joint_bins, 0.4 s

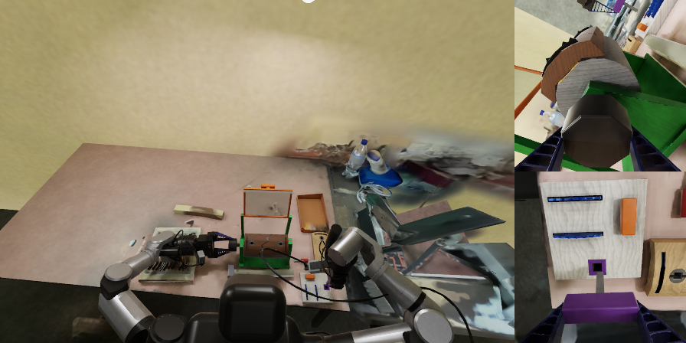R joints 55 -114 -82 -123 -114 92 -137, 270 -335 113, -1 1 -100, 100 -1 -1, 60. L joints 113 149 98 -81 17 -64 98, 405 72 105, 0 -100 1, -45 -1 -89, 54. Camera -91 -22 1077, 70 -1 -71, 2 -100 3

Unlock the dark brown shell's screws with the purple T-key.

131 129 131 127 130 124 127 108 128 128 128 128 128 128 128 73
